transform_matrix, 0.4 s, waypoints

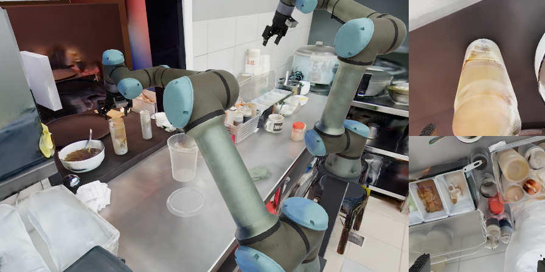R 506 -493 487, 36 -11 -93, 30 95 0, 87. L 879 249 239, 38 -13 -91, 33 94 0, 85. Camera -100 873 732, 53 -70 -48, -80 -61 0
right matrix: -0.884 0.301 0.357 0.506 0.280 0.953 -0.111 -0.493 -0.374 0.002 -0.928 0.487; gripper: 0.087
left matrix: -0.863 0.328 0.384 0.879 0.301 0.945 -0.131 0.249 -0.406 0.002 -0.914 0.239; gripper: 0.085

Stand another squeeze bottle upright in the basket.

right matrix: -0.884 0.300 0.358 0.506 0.279 0.954 -0.109 -0.493 -0.374 0.003 -0.927 0.487; gripper: 0.088
left matrix: -0.863 0.329 0.383 0.884 0.301 0.944 -0.132 0.247 -0.405 0.002 -0.914 0.202
